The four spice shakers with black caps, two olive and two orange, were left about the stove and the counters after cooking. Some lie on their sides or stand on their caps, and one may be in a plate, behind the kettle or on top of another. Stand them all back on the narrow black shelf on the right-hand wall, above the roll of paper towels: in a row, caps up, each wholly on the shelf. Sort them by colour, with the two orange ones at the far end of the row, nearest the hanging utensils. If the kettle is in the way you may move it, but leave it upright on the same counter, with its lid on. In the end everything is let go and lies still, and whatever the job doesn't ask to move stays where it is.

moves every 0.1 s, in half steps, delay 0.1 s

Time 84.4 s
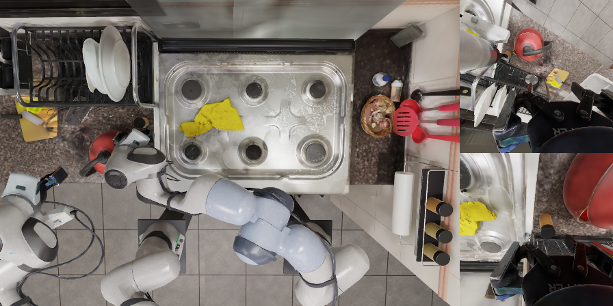C596 R409821240495593537401498490072e520724177 L361751207488597523411500454087e435679092

R493494514504494496500
R497488514504496496500
R499484512504496496500
R501480512504496496500
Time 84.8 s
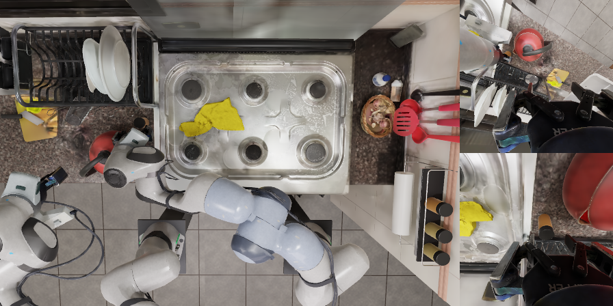C596 R408823240495592538401498490072e519726177 L361751207488597523411500454087e435679092

R503480510504496496500
R503480510502496496500
R502482508
R502488504
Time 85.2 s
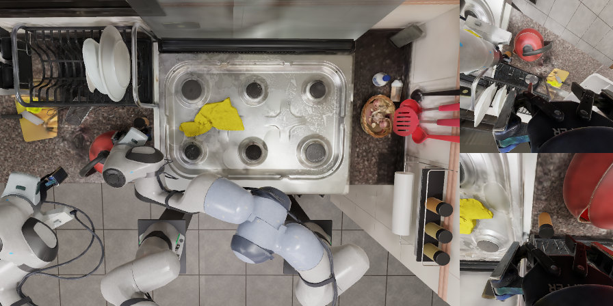C596 R408821242495592539401500488072e519727176 L361751207488597523411500454087e435679092

R502492500
R502498496
R504498496
R504498498
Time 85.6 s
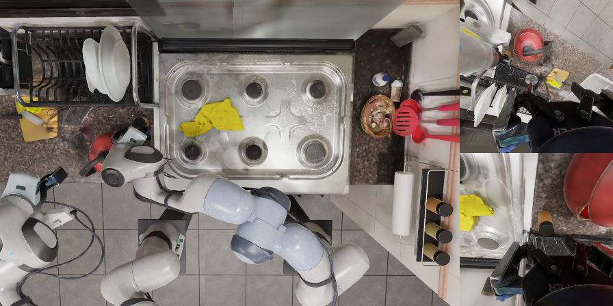C596 R408821242496592539401500488072e519727176 L361751207488597523411500454087e435679092

R504498498
R504498498
R504498498
R504498498
R504498498
R504498498
R502498498
R502498496
R502500496
R502500498
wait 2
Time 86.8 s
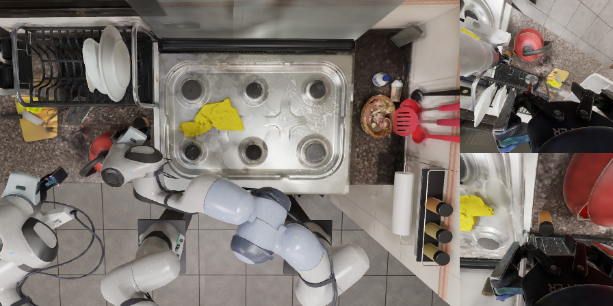C596 R408820242495592538401500488072e519726176 L361751207488597523411500454087e435679092

hold
R502512502
R500524506
R499536510
R493544512
R487550513
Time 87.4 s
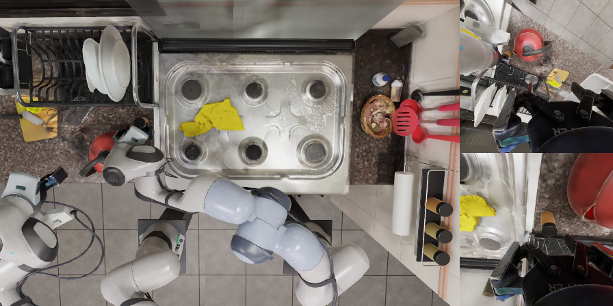C596 R411823243498592539401502488072e519727177 L361751207488597523411500454087e435679092

R481554513
R475544511500498506500
R473540514500498506500
R471536514502498506500
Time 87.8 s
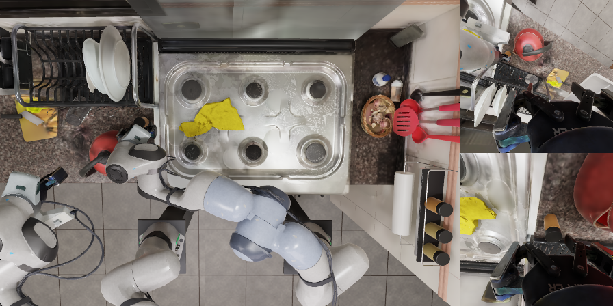C596 R412828243498593538401503488072e518729177 L361751207488597523411500454087e435679092

R471532516502498506500
R471534516502498506500
R471534516502498506500
R471532516502498508500
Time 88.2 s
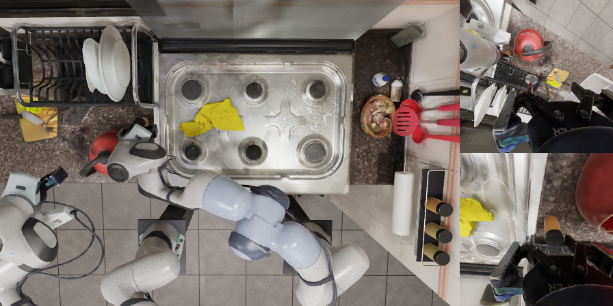C596 R412830244499592538401503488072e518731177 L361751207488597523411500454087e435679092

R471530516502498508500
R471530516502498506500
R473524514502498506500
R473522514502498506500
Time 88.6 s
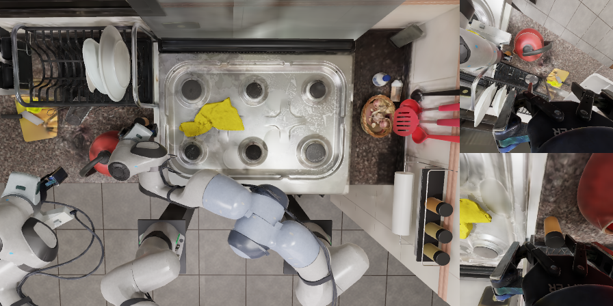C596 R411832244498593538401503488072e517732177 L361751207488597523411500454087e435679092

R473518512502498506500
R473518512502498506500
R475516511502498506500
R475518511502498506500
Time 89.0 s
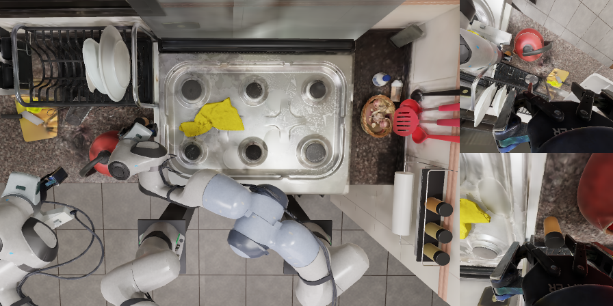C596 R411833244498593538401502488072e517733177 L361751207488597523411500454087e435679092

R477516513502500506460
R483508515502500504460
R487498515504500504460
R493492512504500502460
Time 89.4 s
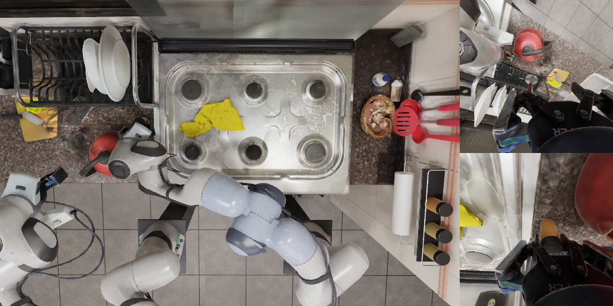C596 R408836245496593538401500487043e516737177 L361751207488597523411500454087e435679092

R498490506502500500460
R500492502502500500460
R502492500502500500460
R502496498
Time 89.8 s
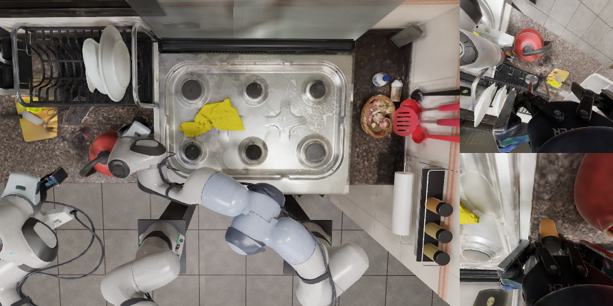C596 R408835246495592539401500487043e515738177 L361751207488597523411500454087e435679092

R504496496
R504496496
R504496496
R504496496
R504496496
R504498498
R506498498
R506498498
R506498498
R506496498
R504496500
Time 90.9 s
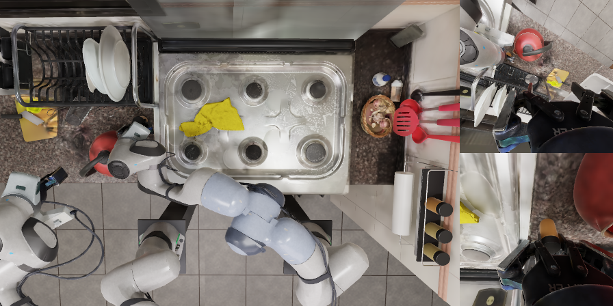C596 R407835245495592539401500487043e515737177 L361751207488597523411500454087e435679092

R504498502
R504500504
R504502504
R502502504
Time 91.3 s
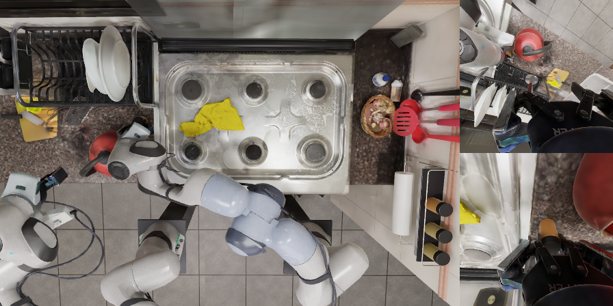C596 R408835246495592539401500487043e516737177 L361751207488597523411500454087e435679092

hold
hold
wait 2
R522458491498504500490
R543416482496508500490
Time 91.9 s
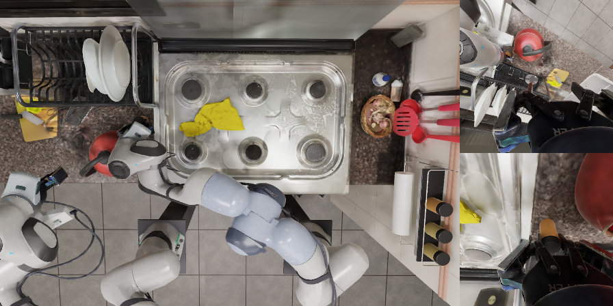C596 R408834246495592539401500488043e517733177 L361751207488597523411500454087e435679092

R581392473494516502490
R614382463490524503490
R642392454486530503490
R616430455486522501490
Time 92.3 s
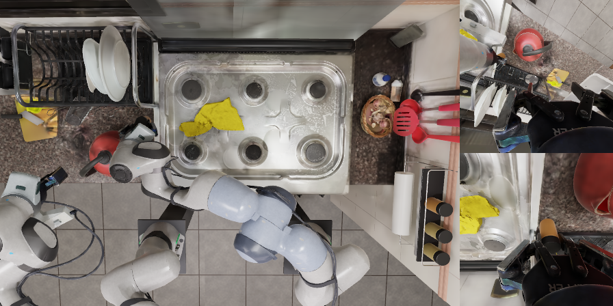C596 R419818245497592539400498498043e524719177 L361751207488597523411500454087e435679092

R619440451486524503490
R603454452486522505490
R597456452486524505490
R592452459488522505490
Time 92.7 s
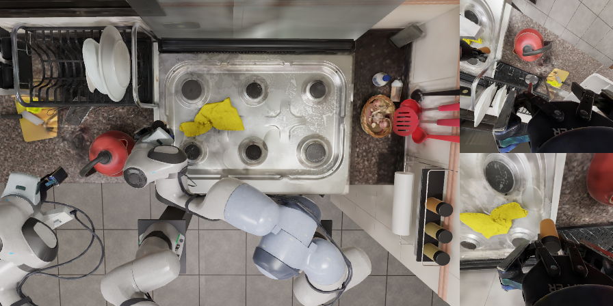C596 R436810241502593536400498510043e535703175 L361751207488597523411500454087e435679092

R568458466490518505490
R564458466490518507490
R564456466490520507490
R572454466490522509490
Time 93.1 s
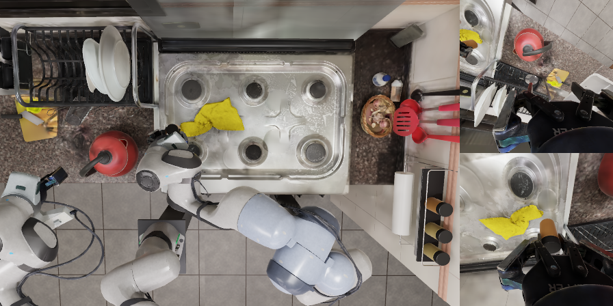C596 R448805238505594533402498519043e543694170 L361751207488597523411500454087e435679092

R557456473490518507490
R561454473492518506490
R563452472492518508490
R568450470492520508490
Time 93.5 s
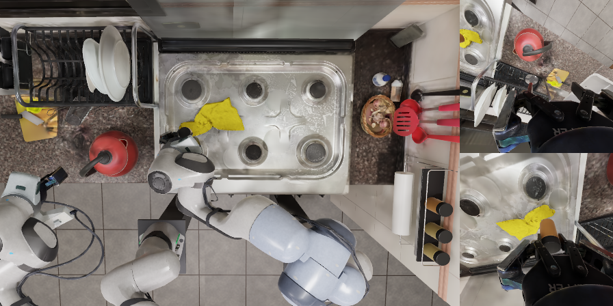C596 R460801235507595530404498528043e549687164 L361751207488597523411500454087e435679092

R553454475492516508490
R557450475494516508490
R557450475494518508490
R565446474494518508490
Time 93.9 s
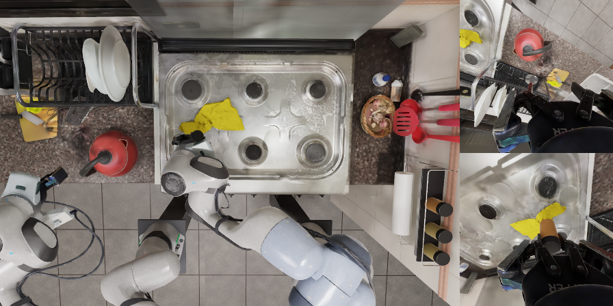C596 R471797232509596527408498538043e555681156 L361751207488597523411500454087e435679092

R549452479494514506490
R551448479496512506490
R553448477494512506490
R563444476494514506490
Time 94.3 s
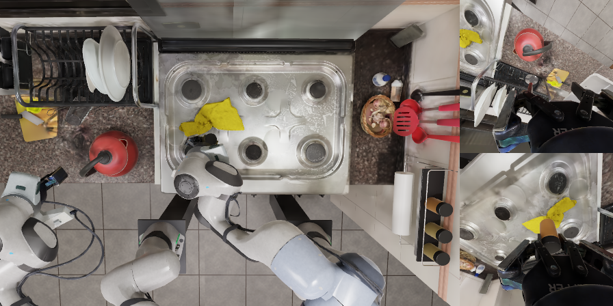C596 R482792230512596525412498548043e559676147 L361751207488597523411500454087e435679092

R549448481494510506490
R553446483496510506490
R557444481496512506490
R567442480494514504490
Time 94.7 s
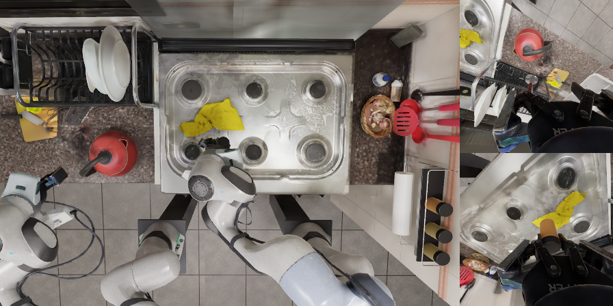C596 R493788227513597522417498556043e562673138 L361751207488597523411500454087e435679092

R551446483496510504490
R551444483496510504490
R553444481496510506490
R563442480496512506490
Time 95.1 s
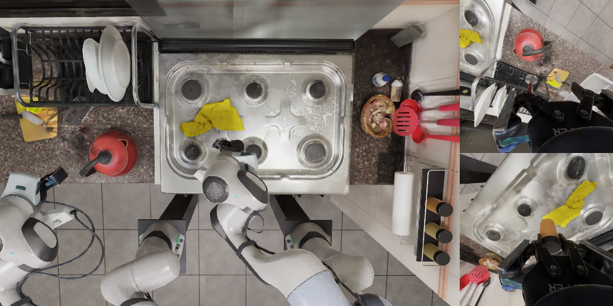C596 R505784225516597520423500564043e565672128 L361751207488597523411500454087e435679092

R547446485496508506490
R549444483496508506490
R551444481496510506490
R559442481496512506490
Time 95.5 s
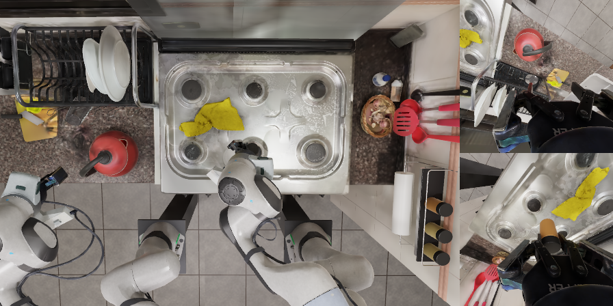C596 R517780222519597517430501571043e567672119 L361751207488597523411500454087e435679092

R543446486496508508490
R545446483496508508490e525506443
R547444483496508508490
R555442481496510508490
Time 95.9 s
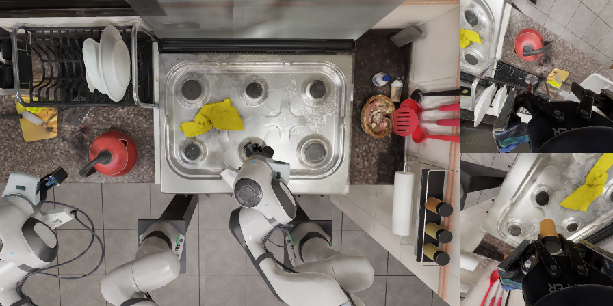C596 R530776221521597515437502578043e570672112 L361751207488597523411500454087e435679092

R535448482496506508490
R535448480498506508490
R541446480498508508490
R553444479498510508490
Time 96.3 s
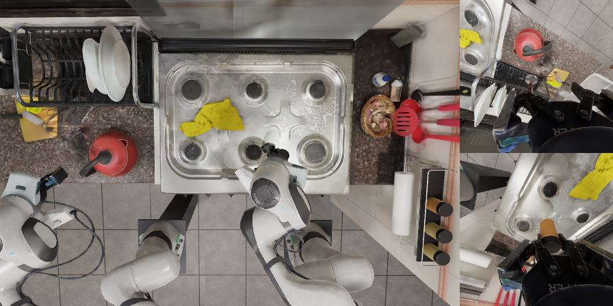C596 R540772218524596512444503583043e572674105 L361751207488597523411500454087e435679092

R539448486499508510490
R543448488499508510490
R547448487498508508490
R557444485498510508490
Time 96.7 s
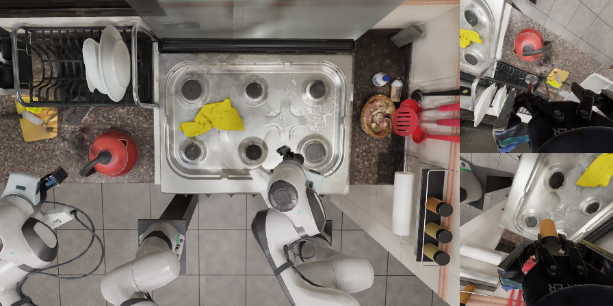C596 R552768215525596509453504588043e574675099 L361751207488597523411500454087e435679092

R543448490498506508490
R548446491500506506490
R552446491500506506490
R564444490500508504490
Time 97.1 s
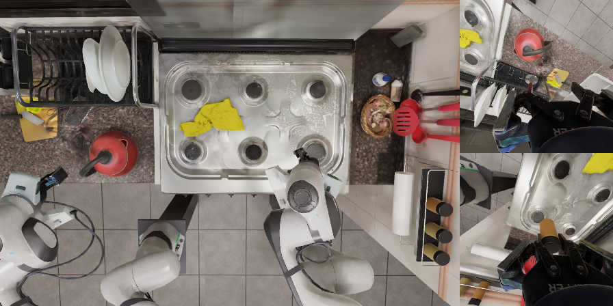C596 R562765212525597506462505592043e574677094 L361751207488597523411500454087e435679092

R552448495502504504490
R558446495502506502490
R564446494502506500490
R574442494502508498490
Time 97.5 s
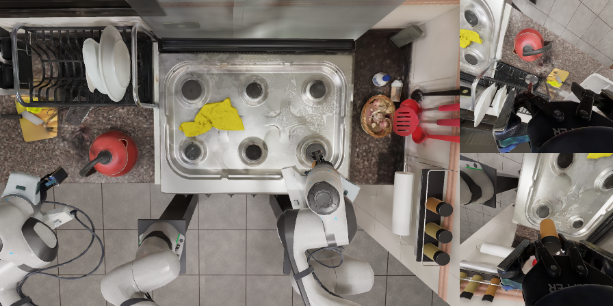C596 R573761210526597503471505595043e573679090 L361751207488597523411500454087e435679092

R560448497
R562446496502504500490
R566446496502506500490
R576442496502510498490
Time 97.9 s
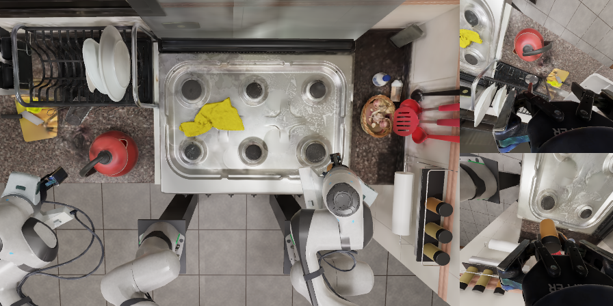C596 R584758207528596500479505598043e572680088 L361751207488597523411500454087e435679092

R562446498504506500490
R562442500504506500490
R568440500504506498490
R578438498502508498490
